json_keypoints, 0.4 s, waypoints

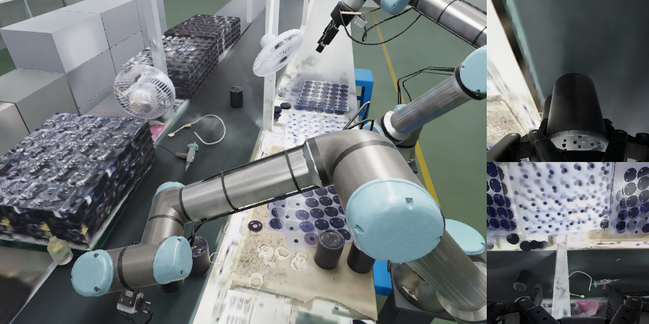R 378 -368 413, 48 1 -88, 1 100 1, 88. L 675 457 87, -6 -62 -78, 100 -8 -1, 73. Camera 369 888 812, 19 -77 -61, -97 -24 0
{"right": {"points": [320.6, -368.6, 517.8, 377.9, -421.5, 411.9, 378.9, -313.9, 413.3]}, "left": {"points": [682.2, 531.3, 180.8, 721.5, 453.0, 86.5, 628.8, 460.8, 87.3]}}

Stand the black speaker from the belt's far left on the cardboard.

{"left": {"points": [682.5, 532.3, 186.9, 715.5, 454.8, 92.7, 636.2, 461.6, 92.9]}}
